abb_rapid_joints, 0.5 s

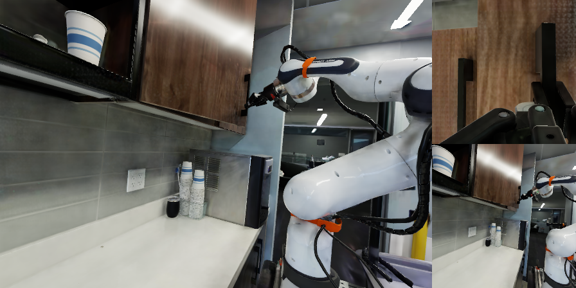R joints -14 -57 -30 -133 4 144 -32, 359 300 710, 26 88 -40, -96 29 1, 11. Camera -565 51 492, 92 40 1, 40 -91 9
MoveAbsJ [-13.9,-57.4,-30.3,-133.4,3.6,143.5,-32.0], vmax, fine, tool0;
g_MoveTo 10.5;

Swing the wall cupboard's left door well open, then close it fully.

MoveAbsJ [9.3,-42.2,-44.4,-117.1,9.4,142.5,-43.4], vmax, fine, tool0;
g_MoveTo 0.0;
